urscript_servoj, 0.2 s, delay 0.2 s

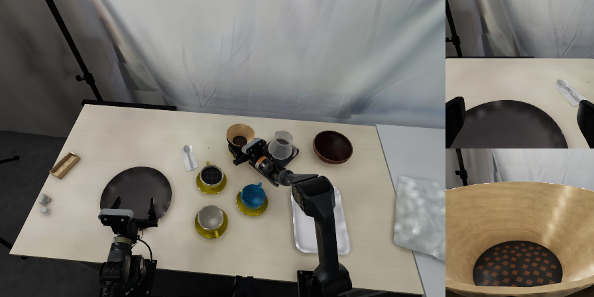R joints 22 135 -72 -28 -50 16, 514 -14 102, 71 68 -17, 69 -73 -1, 75. L joints 3 -1 0 0 14 4, 185 312 195, 99 9 -14, 9 -99 -6, 100. Camera -137 15 1023, 56 3 -83, 8 -100 2
servoj([0.3882, 2.3576, -1.2595, -0.4894, -0.8737, 0.2870]) # right
rq_move(64) # right
servoj([0.0564, -0.0088, -0.0079, -0.0039, 0.2378, 0.0685]) # left
rq_move(0) # left

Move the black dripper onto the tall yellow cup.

servoj([0.3877, 2.3606, -1.2662, -0.4749, -0.8669, 0.2747]) # right
rq_move(76) # right
